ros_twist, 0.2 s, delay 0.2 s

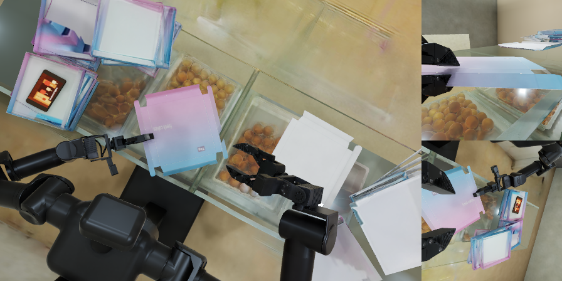R 387 -217 451, 1 78 -63, 96 16 21, 59. L 305 117 42, 64 -70 -33, -22 24 -95, 13. Camera 363 -149 1325, 4 2 -100, 47 -88 0

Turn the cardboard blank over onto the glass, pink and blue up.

right_twist: {linear: {x: 0.000, y: 0.000, z: 0.000}, angular: {x: 0.00, y: 0.00, z: 0.00}}
right_gripper: {position: 0.059}
left_twist: {linear: {x: -0.006, y: 0.000, z: -0.015}, angular: {x: 0.36, y: 0.36, z: 0.01}}
left_gripper: {position: 0.025}
